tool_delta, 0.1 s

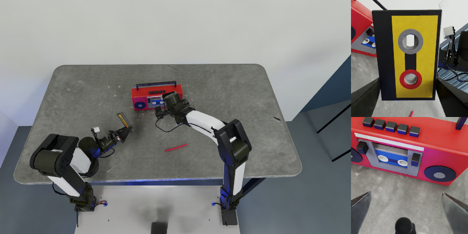R -11 859 630, -26 69 67, 93 0 36, 84. L -194 829 487, 72 1 70, 45 -77 -45, 64. Camera 981, 2 83 56, 100 -3 0

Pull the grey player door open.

R520501510486499512499 L500500500500500500459
